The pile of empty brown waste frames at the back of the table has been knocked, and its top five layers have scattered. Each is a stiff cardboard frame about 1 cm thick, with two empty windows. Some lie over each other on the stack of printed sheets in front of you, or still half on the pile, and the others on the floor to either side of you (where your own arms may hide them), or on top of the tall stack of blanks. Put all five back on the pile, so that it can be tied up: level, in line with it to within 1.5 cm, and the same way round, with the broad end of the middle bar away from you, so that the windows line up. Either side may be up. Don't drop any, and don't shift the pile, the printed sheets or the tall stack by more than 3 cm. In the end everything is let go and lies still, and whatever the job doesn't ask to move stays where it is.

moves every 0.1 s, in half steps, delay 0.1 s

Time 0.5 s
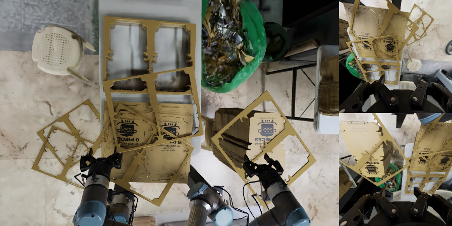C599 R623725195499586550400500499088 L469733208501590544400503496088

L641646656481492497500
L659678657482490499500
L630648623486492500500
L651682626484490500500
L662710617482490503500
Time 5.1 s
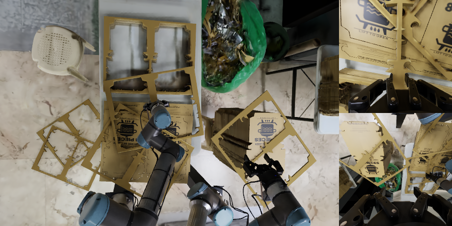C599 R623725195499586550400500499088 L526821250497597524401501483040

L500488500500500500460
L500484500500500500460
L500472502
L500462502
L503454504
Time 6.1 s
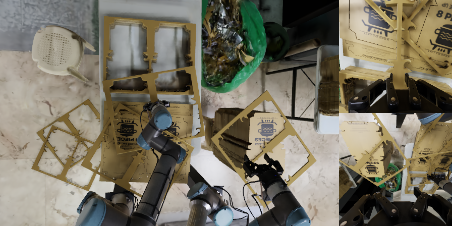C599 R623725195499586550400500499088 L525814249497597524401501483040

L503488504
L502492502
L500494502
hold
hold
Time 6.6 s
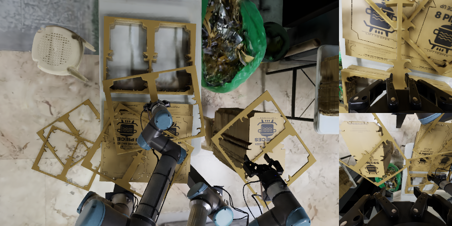C599 R623725195499586550400500499088 L526812250497597524401501483040

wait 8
L501502506
L507500521
L513494547498502500490
L521488578498504500490
L525484610498508500490
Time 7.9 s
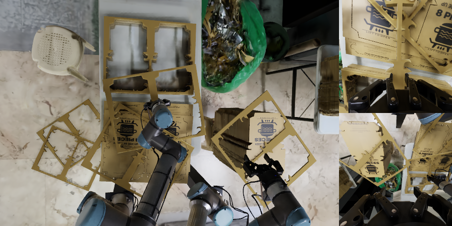C599 R623725195499586550400500499088 L526812252497597524401501483040

L527480638496510501490
L526480660496512501490
L523480679494514501490
L515484690494514501490
L505488695494514501490
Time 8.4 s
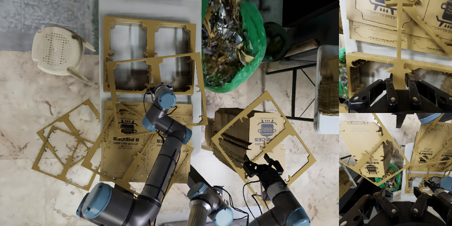C599 R623725195499586550400500499088 L530810273498598522401500488040

L493492695494514501490
L482496688496516501490
L472500678496516501490
L464504661496514501490
L458508643496514501490
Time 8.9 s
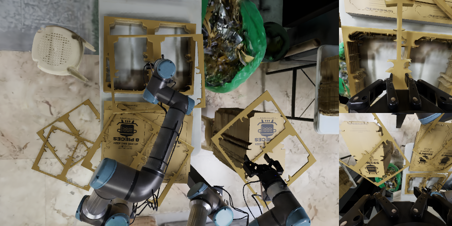C599 R623725195499586550400500499088 L529809302499598520400500496040

L454510622496512501490
L456510601496510501490
L460510578498508498490
L471508555498506498490
L481504535
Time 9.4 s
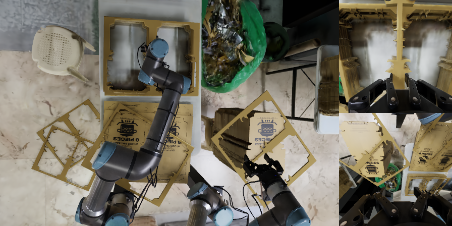C599 R623725195499586550400500499088 L523810319500598518400499502040

L489502520
L495500509
L499500504
hold
hold
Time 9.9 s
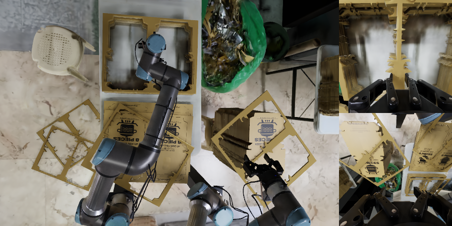C599 R623725195499586550400500499088 L521811323501599517400500503040

hold
L502508500
L504516499
L506526497500502500490
L508534497
L508538497
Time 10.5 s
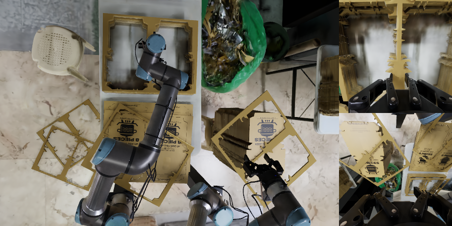C599 R623725195499586550400500499088 L521812323501599517400500503040

L508540497
L506538497
L504534497
L504528497
L504524497
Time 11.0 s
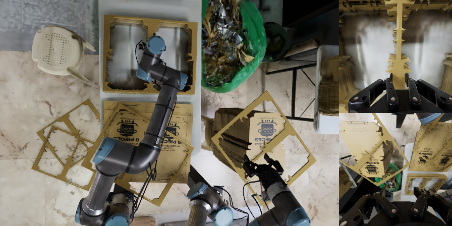C599 R623725195499586550400500499088 L522817323501599517400500504040

L504516499500500500530
L504512499500500500530
L502508500500500500530
L502504498500500500530
L502498498500500502523
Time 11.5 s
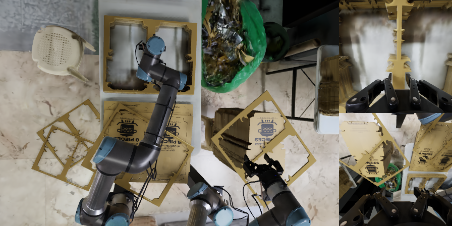C599 R623725195499586550400500499088 L522819323501599517400500504048

L502494498500500502508
L502480498
L502468498
L502456500
L502446502
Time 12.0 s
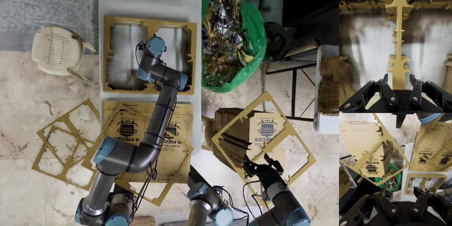C599 R623725195499586550400500499088 L522819322500599517400499504070

L502444502
L502456502
L502466500
L502478500
L502486500
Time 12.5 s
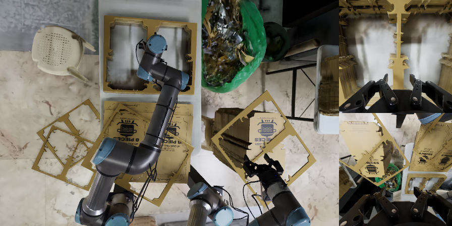C599 R623725195499586550400500499088 L522813322500599517400499504070

L500490500
L500490500
L500492500
L500494500
hold
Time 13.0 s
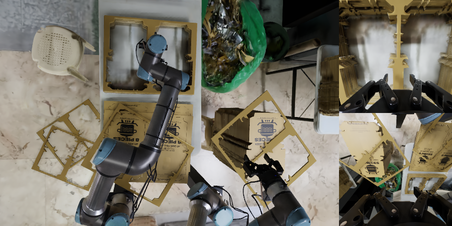C599 R623725195499586550400500499088 L522811322500598517400499504070

hold
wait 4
L500502498
L501500496500496498500
L503498490500492498500
L506492483497486496500
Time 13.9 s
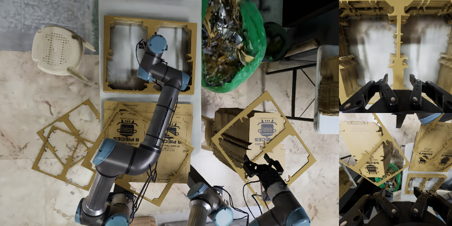C599 R623725195499586550400500499088 L522811322500599517400499503070

L508488473497480496500
L509484464495472497500
L510482454495466495500
L510480444495460495500
L511478436493454495500
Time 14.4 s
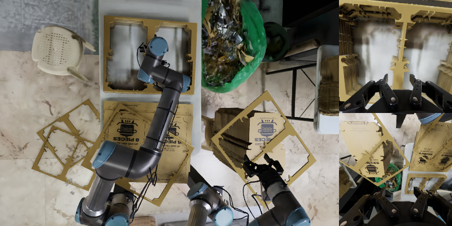C599 R623725195499586550400500499088 L523810318500599515400501492070

L512476428493448495500
L511474420493442495500
L510474410493438495500
L506474402493434495500
L505474394492430497500
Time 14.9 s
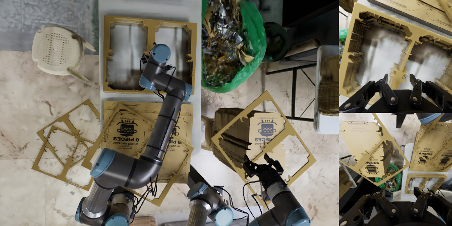C599 R623725195499586550400500499088 L524807307499599512406503465070

L503476389492428497500
L499476381492424497500
L495478376492422499500
L492480368492420499500
L489482364494418501500
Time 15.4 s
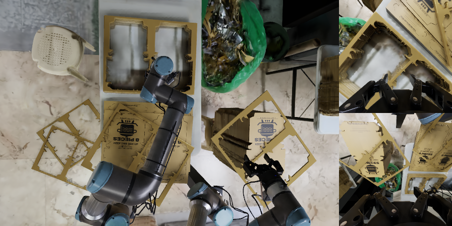C599 R623725195499586550400500499088 L524803290497600506426502432070

L486484361494418503500
L482488357494416503500
L478490356495416505500
L473494354495416505500
L469496353495418507500
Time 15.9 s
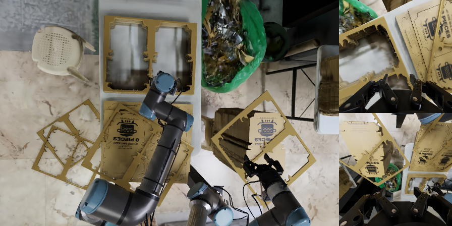C599 R623725195499586550400500499088 L522801268494600501462498408070

L467500353497420506500
L466502355497420508500
L462506358497422508500
L460508362499426510500
L459510368499428510500
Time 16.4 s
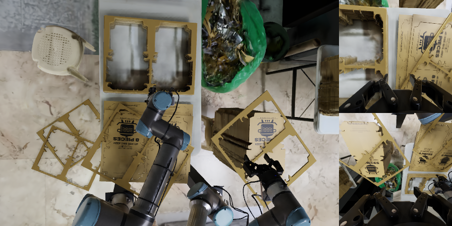C599 R623725195499586550400500499088 L518801248491600496499496400070

L460512372499432510500
L459514381499436510500
L460514388501440510500
L463514396501444510500
L465514406501450510500
